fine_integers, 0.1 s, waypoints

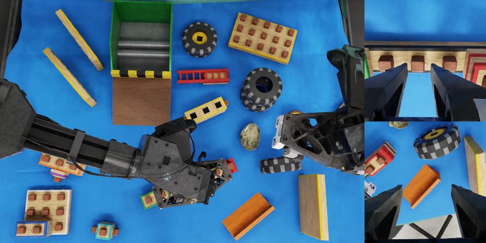R -80 -201 221, -1 -1 -100, -24 -97 1, 45. L -134 -19 39, 0 0 -100, 39 -92 0, 21. Camera -134 11 681, 21 -2 -98, 1 -100 2
-7991,-20071,22052,31130,-3756,-76,4548,-13370,-1914,3926,30748,6203,-5,2144

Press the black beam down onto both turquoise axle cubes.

-8017,-20006,22011,31150,-3609,-112,4586,-13187,-1322,2653,30981,6252,190,2114
